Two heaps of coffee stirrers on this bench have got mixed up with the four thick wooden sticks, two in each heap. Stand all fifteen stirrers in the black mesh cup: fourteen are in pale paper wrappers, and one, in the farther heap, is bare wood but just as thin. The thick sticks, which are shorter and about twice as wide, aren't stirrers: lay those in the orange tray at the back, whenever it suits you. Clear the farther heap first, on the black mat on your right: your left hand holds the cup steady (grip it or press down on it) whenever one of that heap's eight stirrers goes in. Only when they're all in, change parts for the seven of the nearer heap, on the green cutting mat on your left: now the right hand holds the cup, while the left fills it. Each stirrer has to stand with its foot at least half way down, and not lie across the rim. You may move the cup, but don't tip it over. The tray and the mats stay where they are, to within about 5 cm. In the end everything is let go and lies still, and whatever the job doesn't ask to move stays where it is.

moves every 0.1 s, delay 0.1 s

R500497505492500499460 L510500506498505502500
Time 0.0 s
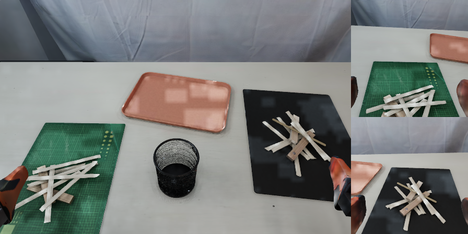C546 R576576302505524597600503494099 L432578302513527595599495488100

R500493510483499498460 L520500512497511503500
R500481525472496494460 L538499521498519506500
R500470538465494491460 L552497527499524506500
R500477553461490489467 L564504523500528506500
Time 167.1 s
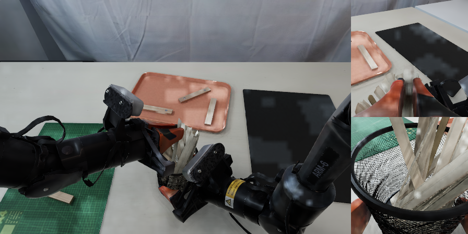C546 R503613321432545558565501576087 L505586325579530554560484422006

L505507497502502498517
L505501497501502498512
L505498497502502498500
L504498497502502498500
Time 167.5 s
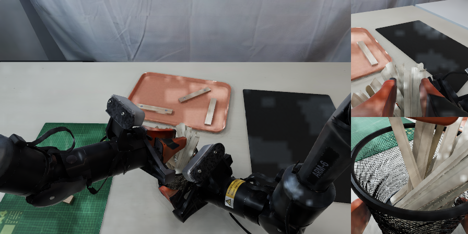C546 R503613321432545558565501576087 L505589325579530554560484421021

L504498497501502498500
L497483493
L490469489
L467472486489491501507
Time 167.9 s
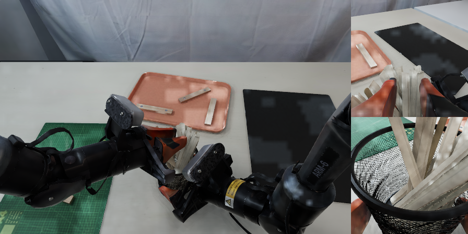C546 R503613321432545558565501576087 L504584323580527553559484421021

L446485485478481504507
L431509488467469505500
L425525492461463505500
L426533493459459502500
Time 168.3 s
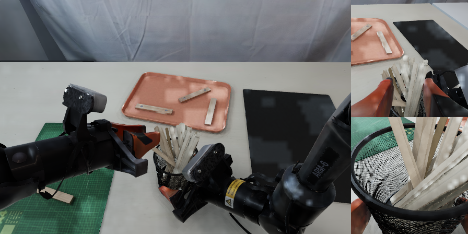C546 R503613321432545558565501576087 L486582319563546562577469445028

L428533492458456500500
L433530491461455499500
L438526491463455499500
L444520493465455498500
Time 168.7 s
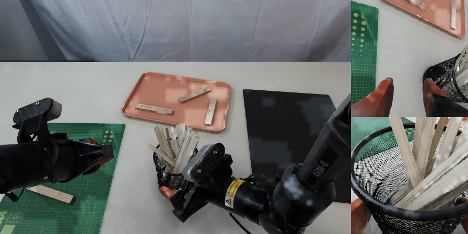C546 R503613321432545558565501576087 L464593317532575558590457505028

L447517494466456499500
L452518492465455499500
L454520490465455499500
L457518489466456499500
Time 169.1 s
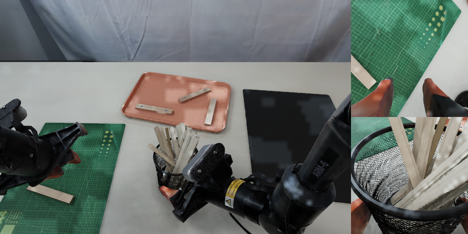C546 R503613321432545558565501576087 L448598316508593537573469561028

L461516490467458499500
L468512491471464499500
L474509491476469499500
L484505493485481499500
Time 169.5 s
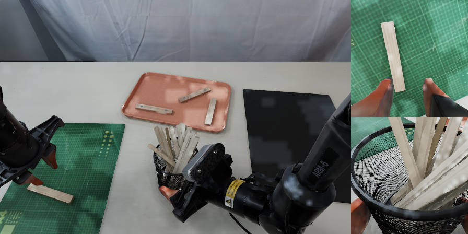C546 R503613321432545558565501576087 L437603314500600508541492591028

L492502494491490500500
L497500496495496500500
L498499497497497500500
L498498497498498500500
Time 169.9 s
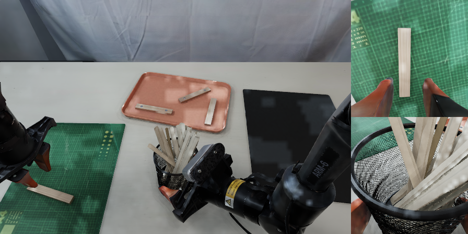C546 R503613321432545558565501576087 L435604314500600503534498594028

L498498497498498500500
L499499497
L499499499
hold
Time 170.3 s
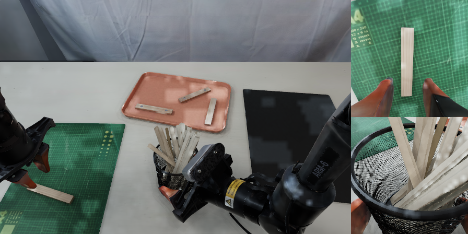C546 R503613321432545558565501576087 L435604313500600501532499595028

hold
hold
hold
L502516499
L503531499501501500500
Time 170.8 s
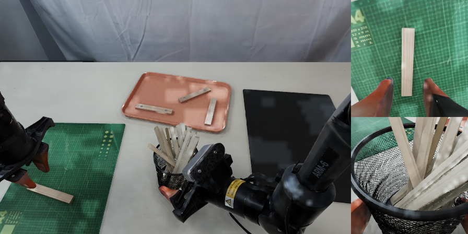C546 R503613321432545558565501576087 L435604312500600500532500595028

L503540499
L503540502502503500500
L502530502502503500500
L502521502502502500500
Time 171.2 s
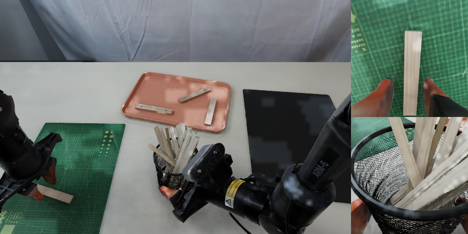C546 R503613321432545558565501576087 L435616312500600499532501595028

L502513501
L502509501
L501507500
L501506499
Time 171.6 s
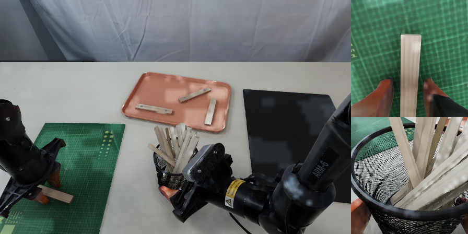C546 R503613321432545558565501576087 L435619312500600500532500595028

L501505499501502500472
L501505499501502500472
L501504499500502500485
L500503499500501500485
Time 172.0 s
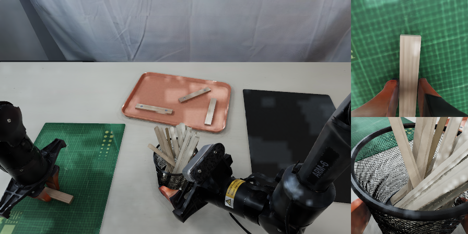C546 R503613321432545558565501576087 L435620312500600500532500595017

L500502499500500500485
L499501499
L499497499
L500493499
L500478500
L500462501
L500445501
L499435499
L498453498
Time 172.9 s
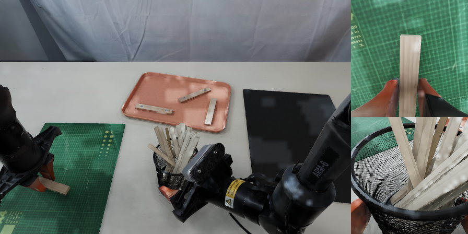C546 R503613321432545558565501576087 L436605313501600501532499595017

L497474497
L496491497
L497495499
L497496500
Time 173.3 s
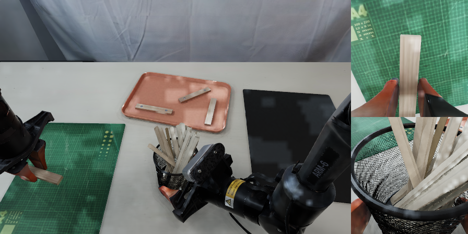C546 R503613321432545558565501576087 L436600313501600500532500595017

L497496501
L497496501
L498498501
hold
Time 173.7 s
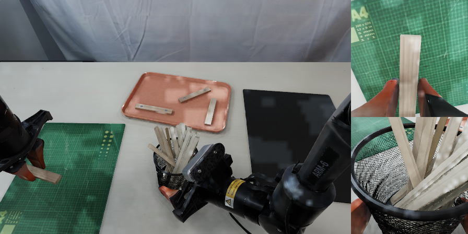C546 R503613321432545558565501576087 L435599313501600501532499595017

hold
hold
hold
R500500500500500500514 L512498518500501500490
R500500500500500500513 L524497535501503500490
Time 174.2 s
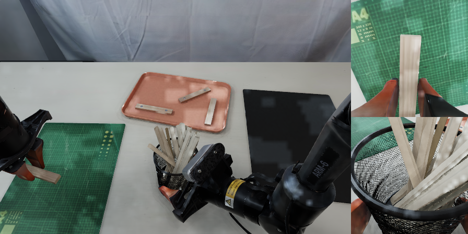C546 R503613321432545558565501576090 L436598314500600501531499595017

R509493492500500499509 L538496555502504500490
R519485484 L546498564503504500490
R529478476 L550498569505502499490
R535476472 L551499571506501498490
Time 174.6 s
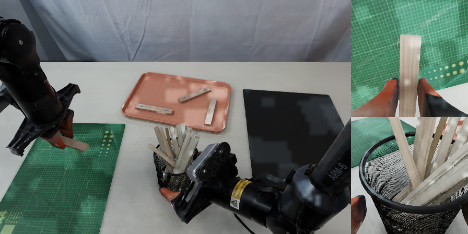C546 R508608317432544559565501576098 L449596335501600507535493593017

R533478472 L551499571507500497490
R529480475 L551499570508499496490
R519490483 L551499569510498495490
R510498490 L551499569511497494490
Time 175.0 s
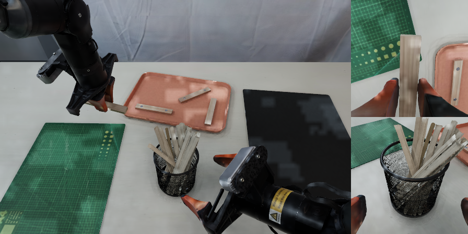C546 R517600310432544559565500576098 L466594360506598518533481593017

R504502496 L551499569512496493490
R502503498 L550499569513496492490
R502503498 L548506565514496491490
R502503497 L546512562515496490490
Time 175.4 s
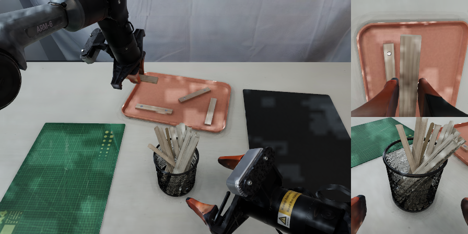C546 R517600309432544558565500576098 L482593384513593533526464590017

R502503498 L537528547511497492490
R501502499 L529540536508499494490
L518548520504500497490
L511550510
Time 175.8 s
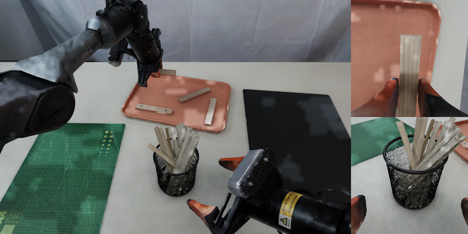C546 R518600308432545558565500576098 L491605397518589542520455587017

L507545504501501499490
L506541503
L506527502500501500514
L506515501501501500512
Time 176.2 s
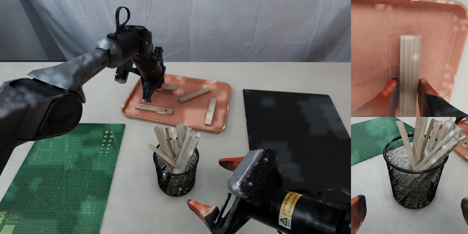C546 R518600308432545558565500576098 L491617398518589541520456587018

L506488500501501499510
L505470498
L505456499501501499500
L505449499502501499500
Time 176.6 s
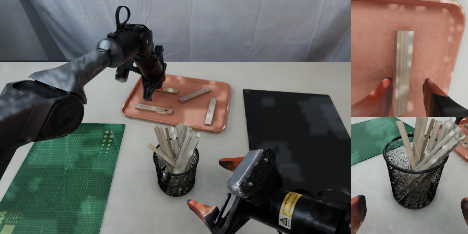C546 R518600308432545558565500576098 L492610399518589543520454587028

L504467498
L503488496
L502505496
L502511497
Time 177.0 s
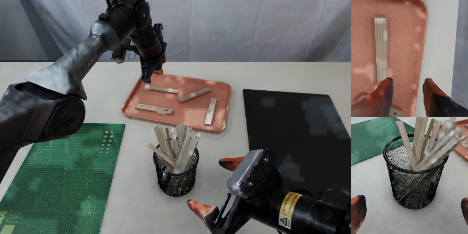C546 R518600308432545558565500576098 L492599399520587545519452586028

L503509498
L503507499
L503504500
L503503500
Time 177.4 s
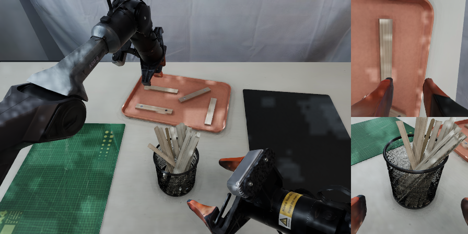C546 R518600308432545558565500576098 L492601399519588544519453586028

hold
hold
hold
hold
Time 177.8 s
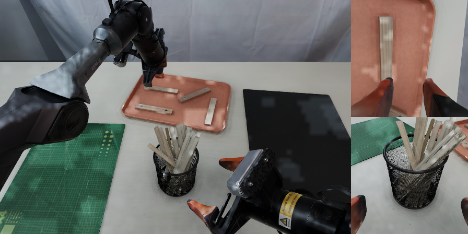C546 R518600308432545558565500576098 L493601398519588544520453586028

hold
hold
hold
hold
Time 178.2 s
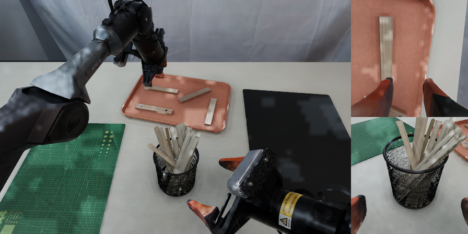C546 R518600308432545558565500576098 L493601398519588543520453586028

hold
hold
hold
hold
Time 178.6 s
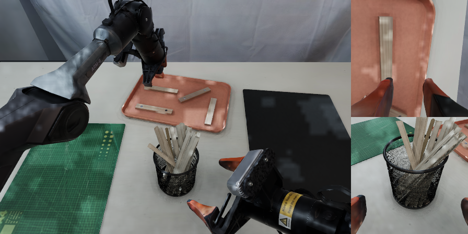C546 R518600308432545558565500576098 L493601398519588543520453586028

hold
hold
hold
hold
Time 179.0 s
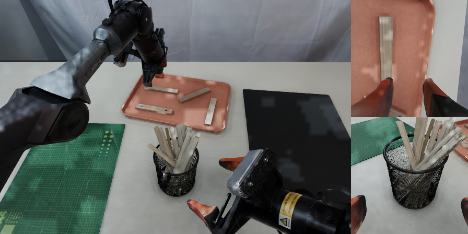C546 R518600308432545558565500576098 L493601398519588543520453586028

hold
hold
hold
hold
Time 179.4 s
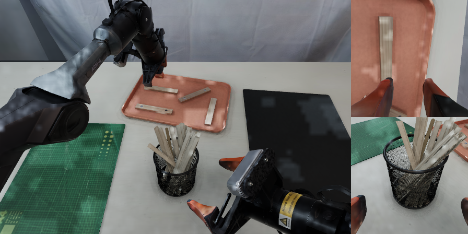C546 R518600308432545558565500576098 L493601398519588543520453586028

done
